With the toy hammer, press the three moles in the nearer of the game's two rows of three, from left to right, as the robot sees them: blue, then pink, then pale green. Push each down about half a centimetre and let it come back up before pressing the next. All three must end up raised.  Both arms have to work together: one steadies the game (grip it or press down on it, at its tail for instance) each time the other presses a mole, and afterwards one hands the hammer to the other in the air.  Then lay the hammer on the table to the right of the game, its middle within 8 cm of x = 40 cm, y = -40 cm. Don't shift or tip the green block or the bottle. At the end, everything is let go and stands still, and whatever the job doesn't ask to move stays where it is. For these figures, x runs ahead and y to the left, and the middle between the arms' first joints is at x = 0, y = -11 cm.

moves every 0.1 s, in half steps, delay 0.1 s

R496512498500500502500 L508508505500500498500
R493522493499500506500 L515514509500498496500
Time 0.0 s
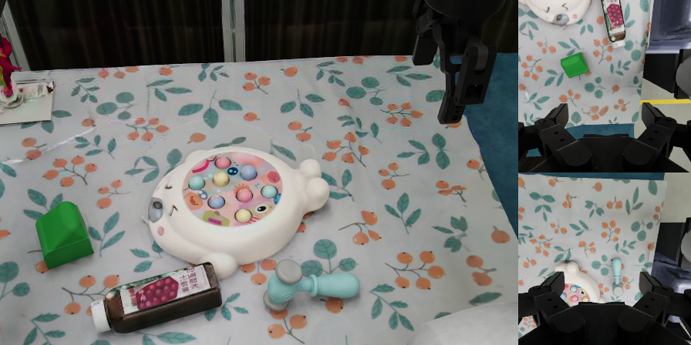C548 R548608377499600502512502401085e561526258 L426613363500600497510497401085e436525248

R481550488499498512471 L532532521501496490460
R472576479496498518471 L551550531501494486460
R472578479496498518472 L551556531499494486460
R470586475496496520487 L557566533499494486460
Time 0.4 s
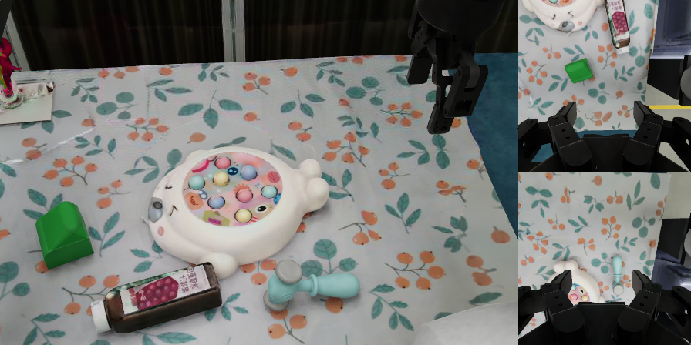C548 R546613376495600502512502401062e561526258 L430615365504600499510499401059e435524249

R466590477496496522500 L561568536499492484460
R462596476494496524500 L565572538499492484466
R470580481494496520500 L552558529497492488481
R470582481494496520500 L553560531497492488495
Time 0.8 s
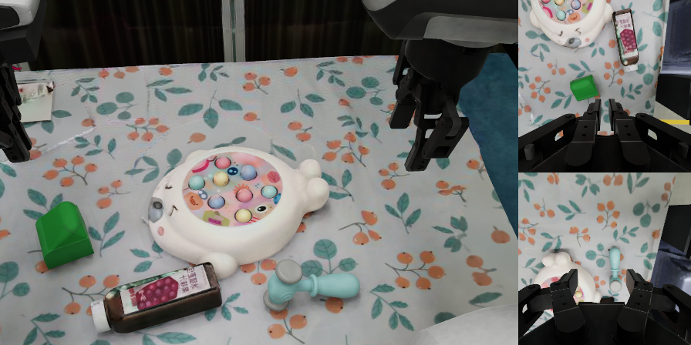C548 R542625373487599501513502401056e563526259 L437623370511599501512500401009e433521256

R468584481494496520500 L557560533499490486500
R464594479494496522500 L563566538499490484500
R470578481494498518500 L552556529499492488500
R472582479494498518500 L552560529499494488494
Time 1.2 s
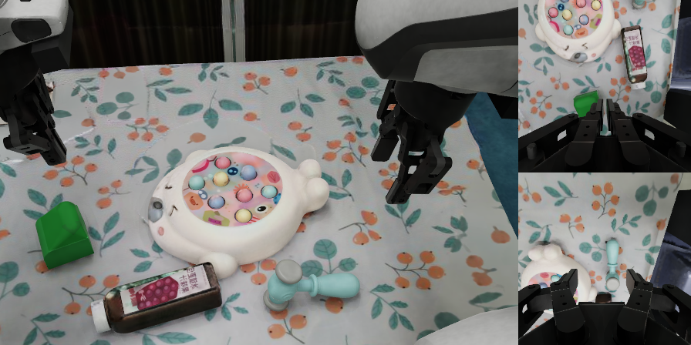C548 R538636370478598499514502401056e566524264 L444630375518598503516500401006e432519264

R470586481494498520500 L555562533499492486514
R466594479494496522500 L561568538501492484500
R476580482493496515500 L550558529499496488500
R478580480493498513500 L549564533499496486491
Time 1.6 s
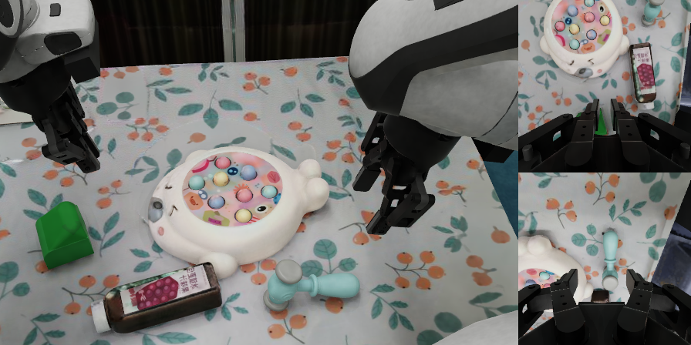C548 R533646367469595498515502401056e568521272 L452637379524597505520500402017e432518273

R477578484493498513500 L555566537501496484486
R477578484495498516500 L558568546504496482488
R483570484495498512500 L562574548501494484500
R491560485495498506500 L564578550501494484500
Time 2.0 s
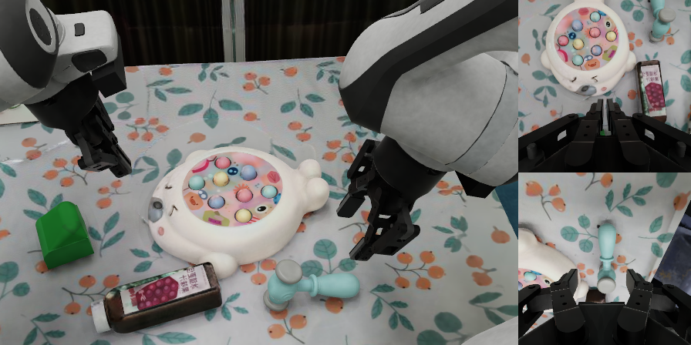C548 R529656365461592496516502401056e569519283 L460644383532594508523500403006e433517284

R497548490496498504500 L560576550501494486500
R499532494e473494548 L542562542501496490494
R500522498e477496532 L535554537501498492514
R502514502 L531546535503498492500
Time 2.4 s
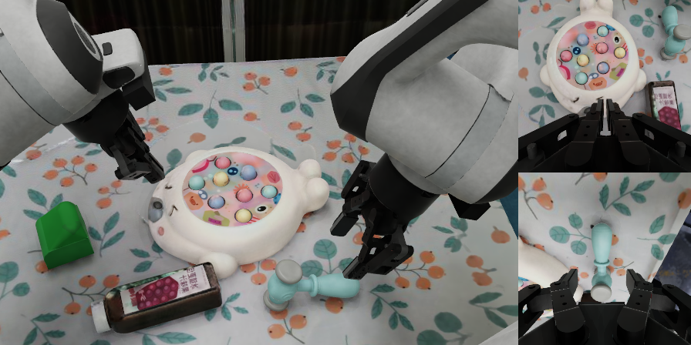C548 R528661363458591494516501401056e567518291 L468653388539592510526500403004e436519296

R504510504 L531540531503496492500
R506510505 L530538527503498494491
R506510505 L526536522502498496486
R506510505 L522532518502498498488
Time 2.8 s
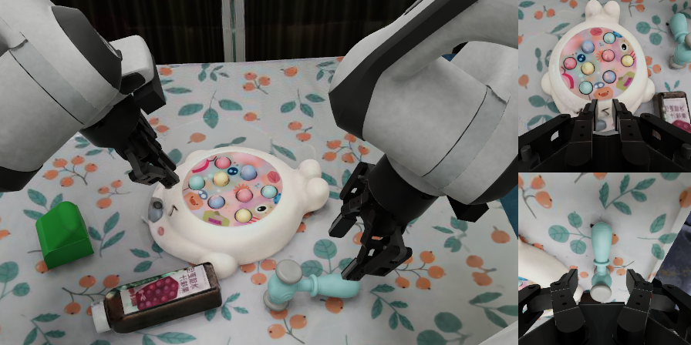C548 R527662363458591494516501401056e566518292 L472657392543590512527500404012e438520303

R506508503 L520530518
R504506502 L519528516500498498500
L521528516
L519528516502498496494
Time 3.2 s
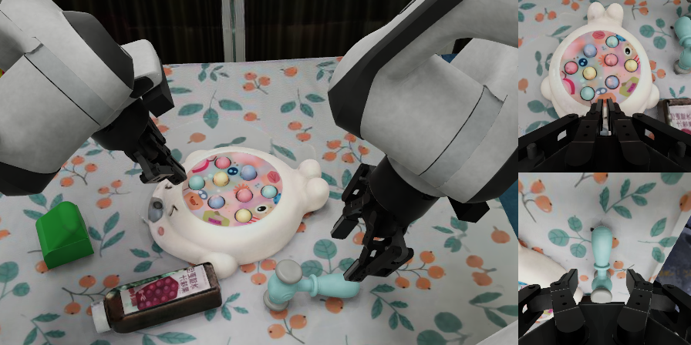C548 R528663363459591493517500401056e565518294 L474659393544589513528500404006e439521306

L515526513502500498514
L509522509
L507518509
L505516507500500500491
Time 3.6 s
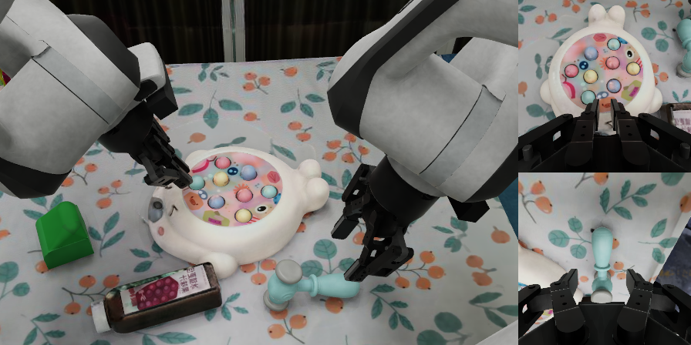C548 R528663364459591493517500401056e564518294 L475660394545588513528500404017e440522309

L505514507500500500486
L506514505500500502488
L504512504
L504508502
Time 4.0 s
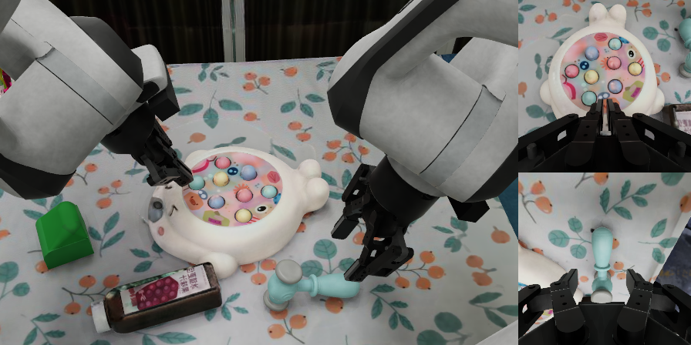C548 R528663364459591493517500401056e564518294 L476661395545588513528500404006e441523310

hold
hold
L498496500
L498494500
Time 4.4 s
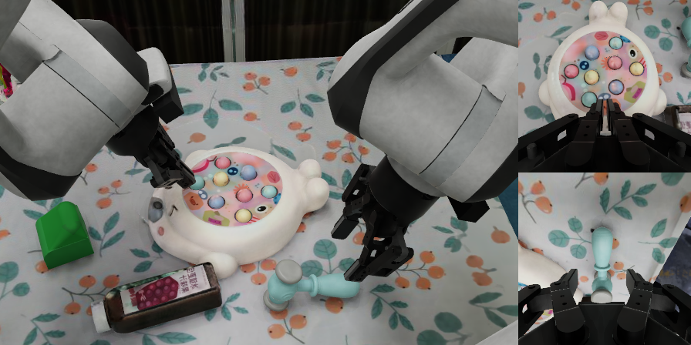C548 R528663364459591493517500401056e565518294 L476663395545589513528500404006e441523311

L498496500
L498496498
L498496498
L498496498
L498496498
L498496498
L498496498
L498496498
R498500496 L498496498
R500502496 L498496498
R500502496 L498496498
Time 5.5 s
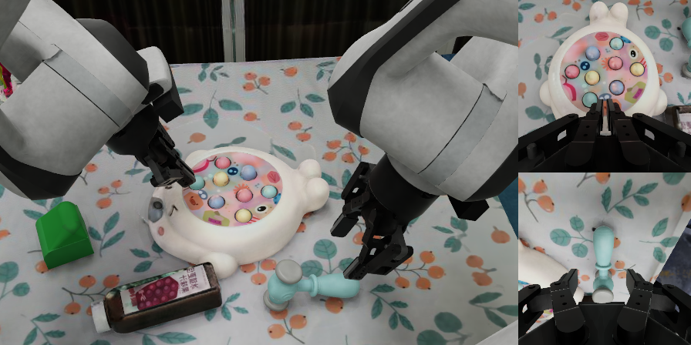C548 R528663364459591493517500401056e565518294 L476662395545589513528500404006e441523311

L498498496
L498500496
L498500496
L498502496
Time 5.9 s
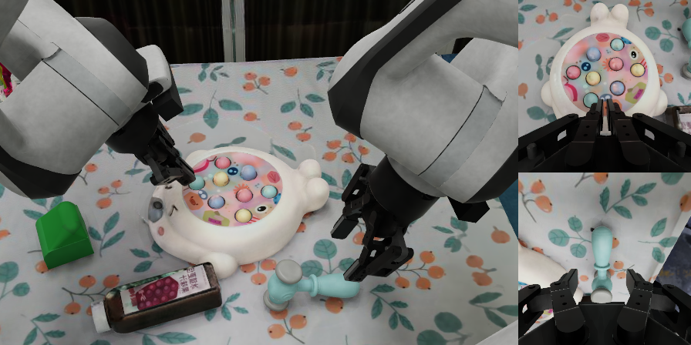C548 R528663363459591493517500401056e565518294 L476662395545588514528500404006e441523311

L498500496
hold
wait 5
R496508500 L500504500
R492516499 L500508500
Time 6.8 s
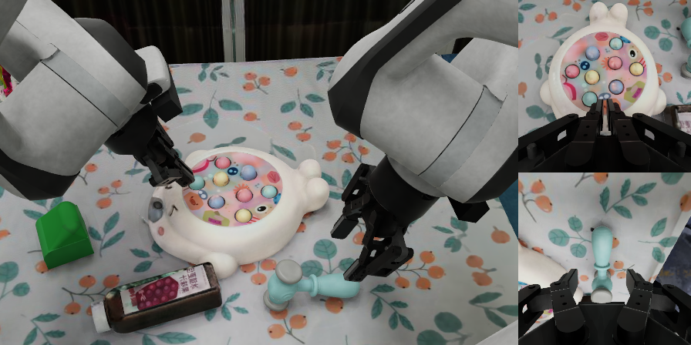C548 R528663363459591493516500401056e565518294 L476662395545588513528500404006e441523311

R484536497 L500520500
R478558496 L500530500
R478580494497496494500 L502540502
R482598496495496489500 L501552506
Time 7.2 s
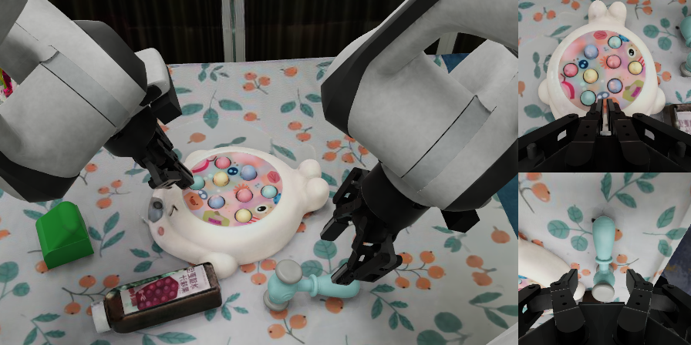C548 R524665362454589497514504401056e563518297 L476663394545588513528500404006e441523311

R489594505493494487500 L501554508
R493584513493494487500 L503552512
R498566520495496489500 L504544518
R498550522497496492500 L506536523
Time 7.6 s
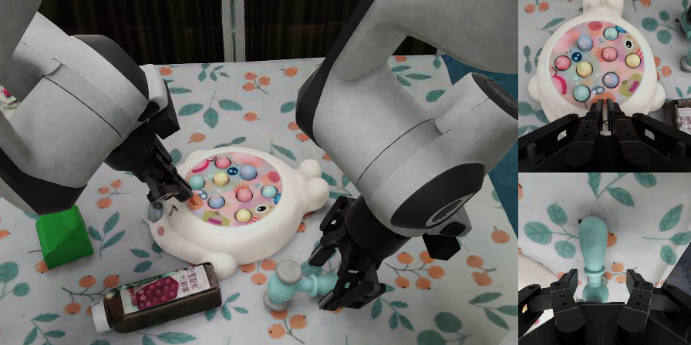C548 R521674360456590495515502401056e554519309 L475667392545588512528499404006e442524314

R496534518497496494500 L506532523
R495524514496496496500 L506530521
R493518511 L504530518
R493518509 L504532516
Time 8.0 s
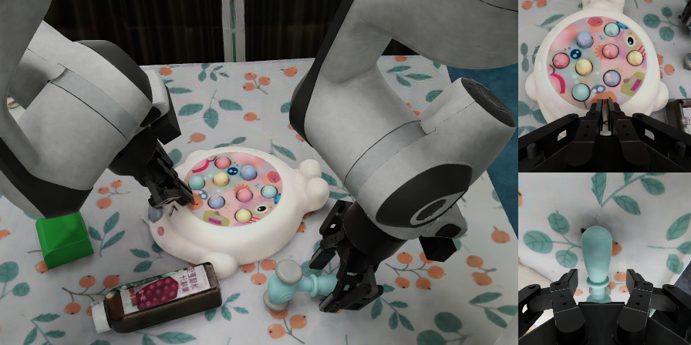C548 R522677361458591495515502401056e549520314 L475670393545588512528499404006e443525316

R493518509 L503532514
R495518508 L503534514
R498518504 L503534512
R502516500 L503536512
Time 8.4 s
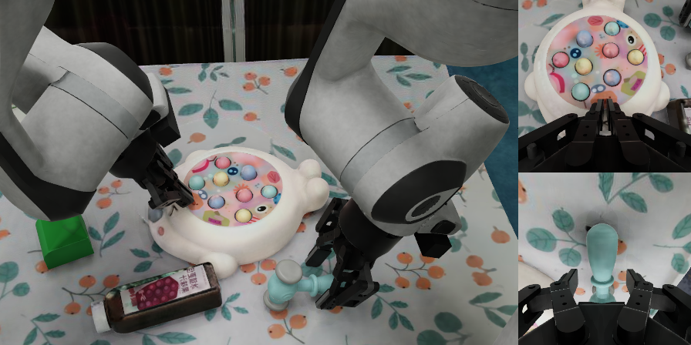C548 R521678362458591494516501401056e548520315 L475670393545588513528500404006e443526316

R502510498498500500460 L503536512
R502502498500500500460 L503536512
R500496498500500502460 L503536512
R500492500502500502460 L503536512
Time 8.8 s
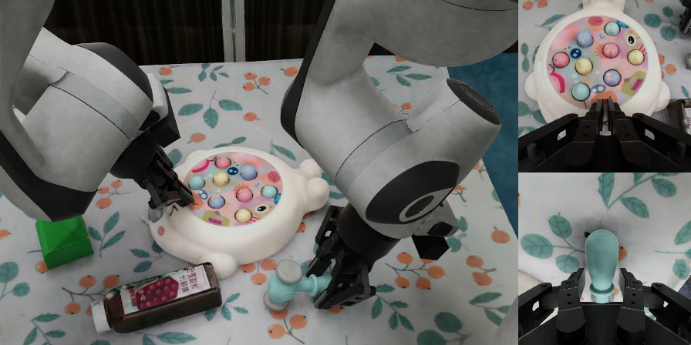C548 R521680362459591492517499401033e545522318 L475670393546588513528500404006e443526316

R498492500502500502474 L503536512
R500492500502500502474 L503536512
R500492500502500502474 L503536512
R500492500 L503536512
R500492500 L503536512
R500492500 L503536512
R500492500 L503536512
R500484498 L503536512
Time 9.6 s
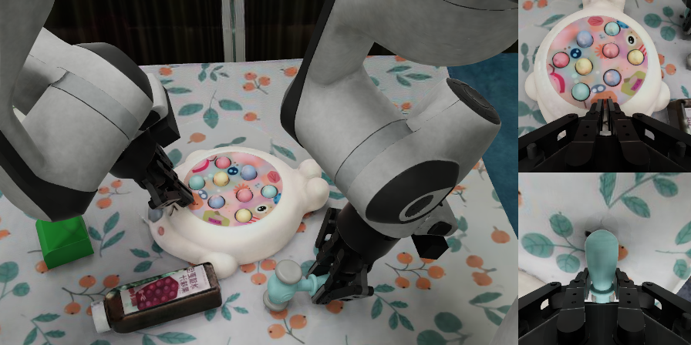C548 R521680363459591493517500401026e545521318 L475670393546588513528500404006e443526316

R502476496 L503536512
R505452494 L503536512
R507430493 L503536512
R502410498498504498490 L503536512
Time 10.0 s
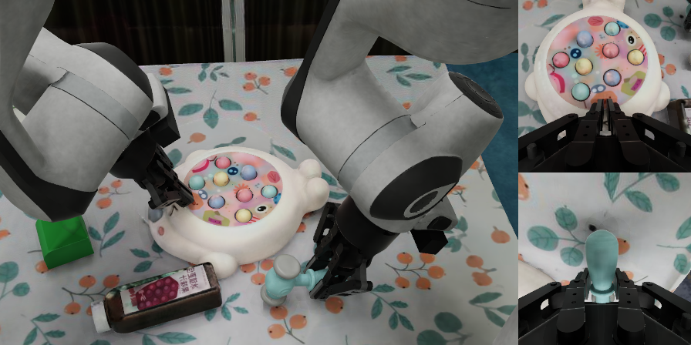C548 R520677363458591493518500402026e549520314 L475670393546588513528500404006e443526316

R497396506502506496490 L503536512
R498414504502506498490 L503536512
R484428517503506494490 L503536512
R475442528501504488490 L503536512
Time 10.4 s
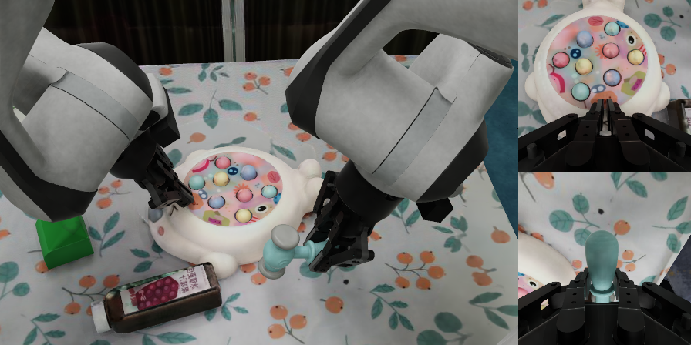C548 R519664366459591494517501401026e561518300 L475670393546588513528500404006e443526316

R477462528499504486490 L503536512
R468474545498504482490 L503536512
R462482561498504478490 L503536512
R459486573498506476490 L503536512
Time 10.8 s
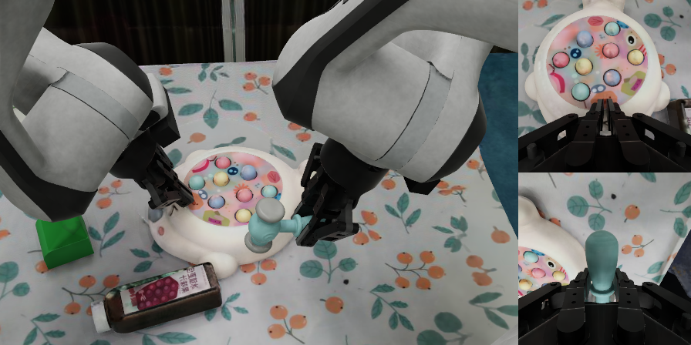C548 R514656370462592497515503401026e563517294 L475670393546588513528500404006e443526316

R454498582496506474490 L503536512
R454512582494506473490 L503536512
R456524580494506473490 L503536512
R468530563494504477490 L503536512
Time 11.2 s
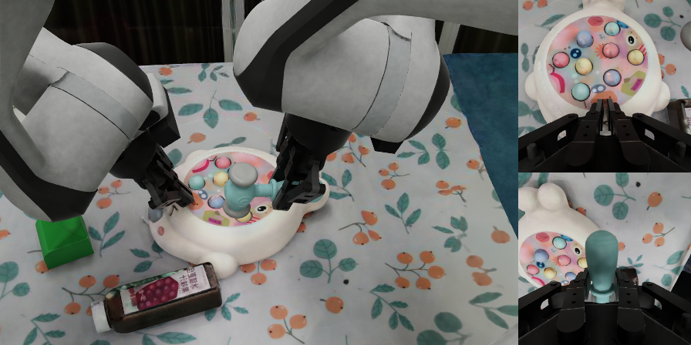C548 R507651380469595500512504401026e559517297 L475670393546588513528500404006e443526316

R473534556494504479490 L503536512
R477534548494504479490 L503536512
R480532544496504482490 L503536512
R480528538496502484490 L503536512
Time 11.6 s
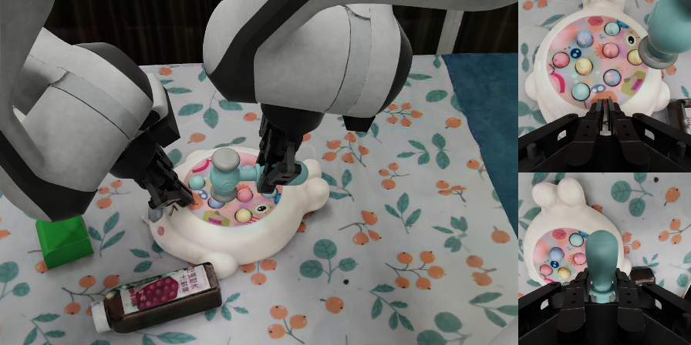C548 R503652387475597500511503401026e553518305 L475670393546588513528500404006e443526316

R483528535495502486490 L503536512
R485526529495502486490 L503536512
R487526527497502486490 L503536512
R485526527497502486490 L503536512
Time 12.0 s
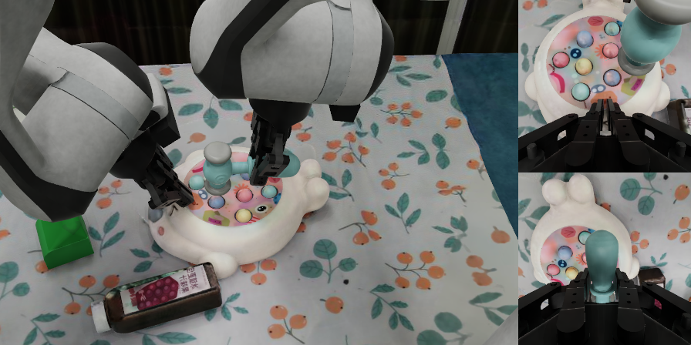C548 R501653391478598500511502401026e550519308 L475670393546588513528500404006e443526316

R486526525497502488490 L503536512
R486526523497502488490 L503536512
R490524519497502490490 L503536512
R493524515497502490490 L503536512
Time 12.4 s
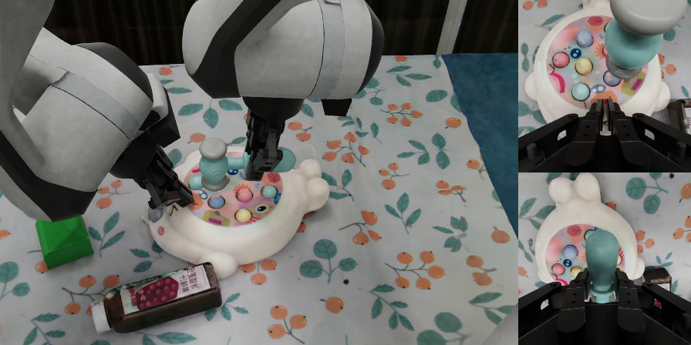C548 R499653393480598500510502401026e549519310 L475670393546588513528500404006e443526316

R493524511497502490490 L503536512
R495522510497502490490 L503536512
R495522508497502492490 L503536512
R495522508497502492490 L503536512
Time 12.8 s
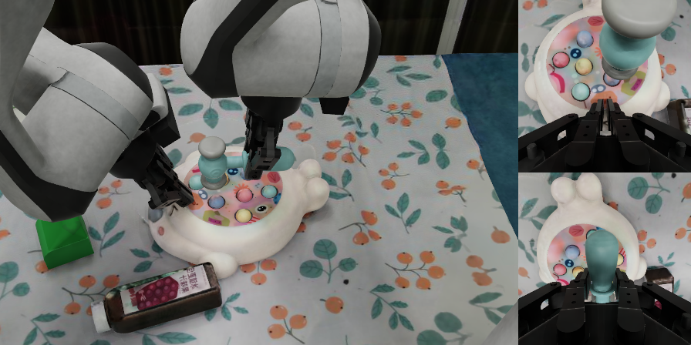C548 R499654394481598500510502401026e548519311 L475670393546588513528500404006e443526316

R495520508497502492490 L503536512
R497516508497502494490 L503536512
R497510506 L503536512
L503536512
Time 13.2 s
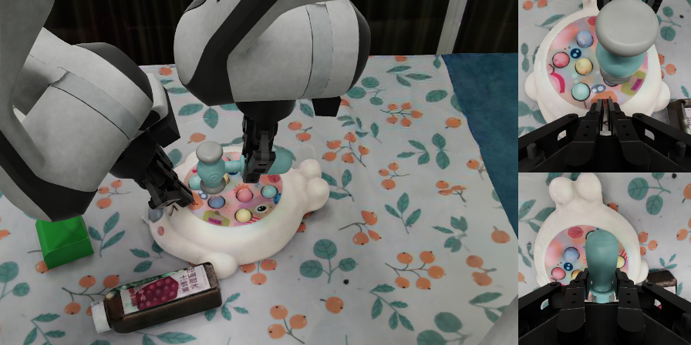C548 R498656395484599499509500400026e546520314 L475670393546588513528500404006e443526316

R502496500 L503536512
R502492498 L503536512
R502492496 L503536512
R501492494 L503536512
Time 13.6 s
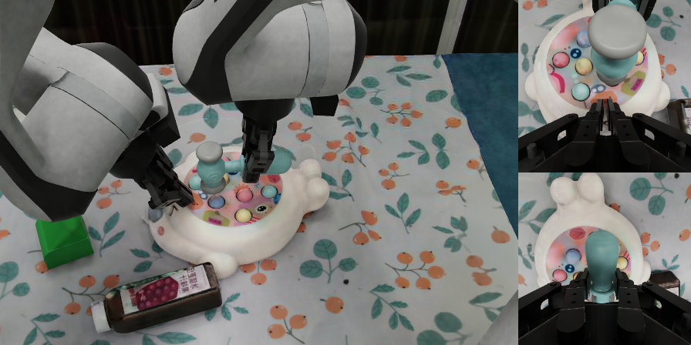C548 R498657395485599498509500400026e545521315 L475670393546588513528500404006e443526316

R501494494 L503536512
R501494494 L503536512
R501494494 L503536512
R501494494 L503536512
R501494494 L503536512
R503496494 L503536512
R503498494 L503536512
R503500494 L503536512
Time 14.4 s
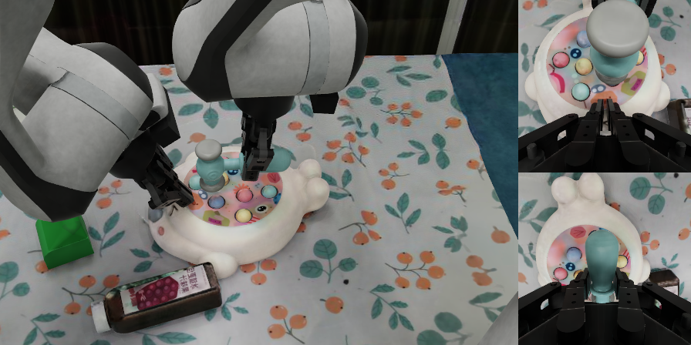C548 R498656395485599498509500400026e546521315 L475670393546588513528500404006e443526316

R502502496 L503536512
L503536512
L503536512
L503536512
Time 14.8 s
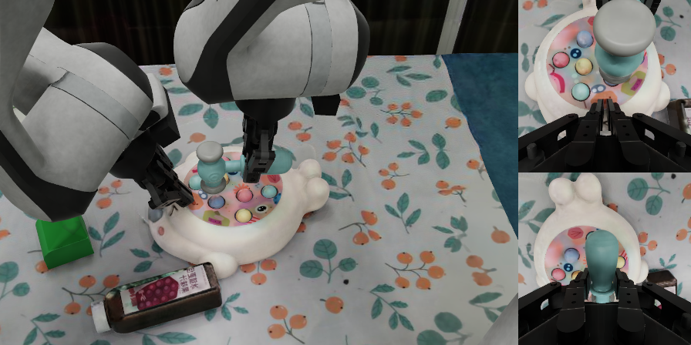C548 R498656395485599498509499400026e546520314 L475670393546588513528500404006e443526316

L503536512
R500506502 L503536512
R500512502 L503536512
R502524504502502500490 L503536512
R502534504 L503536512
R501544506502504500490 L503536512
R497552508 L503536512
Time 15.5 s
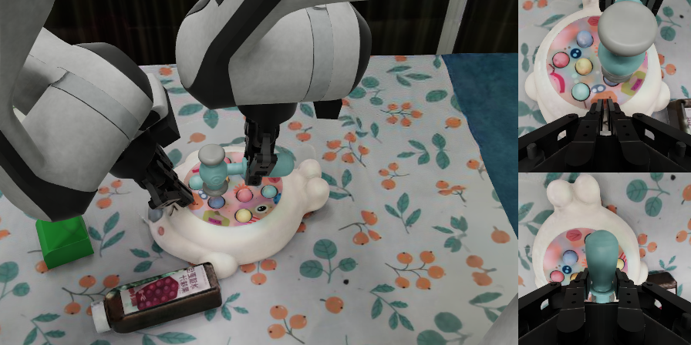C548 R499657394485599499509500400026e546520315 L475670393546588513528500404006e443526316

R495556510 L503536512
R491558511 L503536512
R489552511 L503536512
R489546511 L503536512
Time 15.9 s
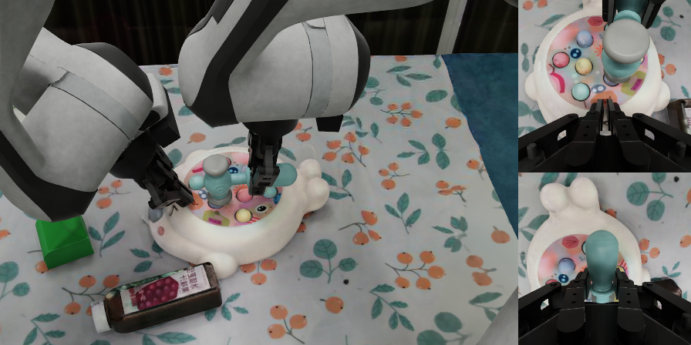C548 R500662394486599499508500400026e544521317 L475670393546588513528500404006e443526316

R489536511 L503536512
R489528511 L503536512
R489522513 L503536512
R489520513 L503536512
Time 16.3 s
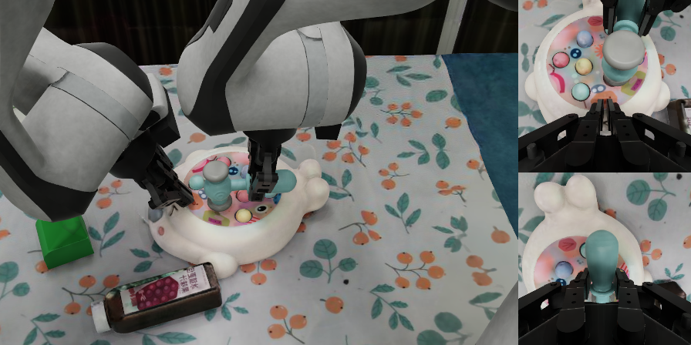C548 R500664393486599499507500400026e543522319 L475670393546588513528500404006e443526316

R491510513 L503536512
R491498511 L503536512
R499484514 L503536512
R506472517 L503536512
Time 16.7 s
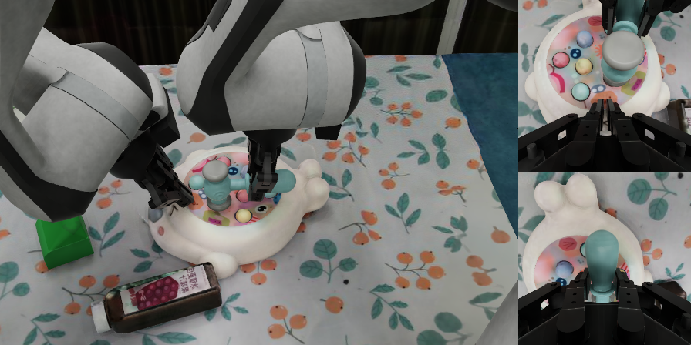C548 R500664394486599500507501400026e543522319 L475670393546588513528500404006e443526316

R524470518 L503536512
R544472520 L503536512
R554482521 L503536512
R556492519 L503536512
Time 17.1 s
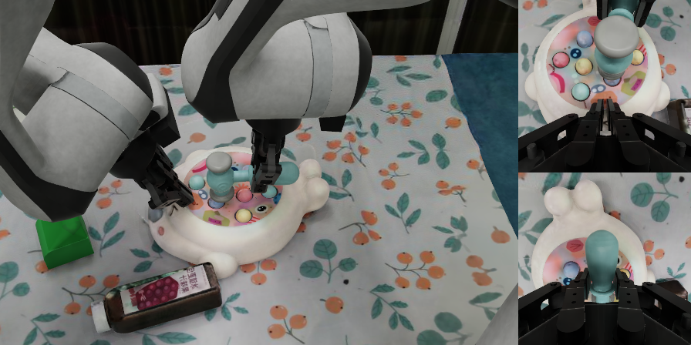C548 R502662396485599500506501400026e544522318 L475670393546588513528500404006e443526316

R543506512 L503536512
R530516505 L503536512
R516524499 L503536512
R508532499 L503536512
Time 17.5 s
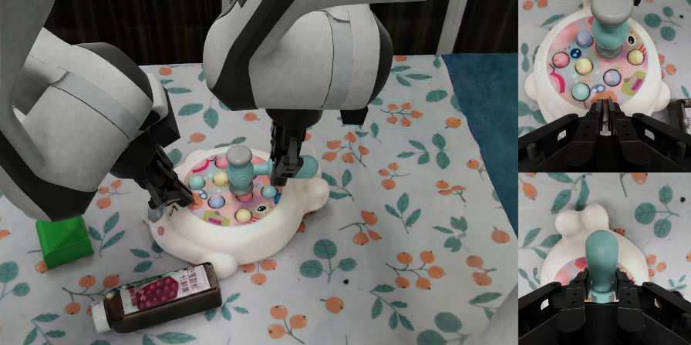C548 R508662398485599500506501400026e545522318 L475670393546588513528500404006e443526316

R504534502 L503536512
R503534506 L503536512
R501530506 L503536512
R499524508 L503536512
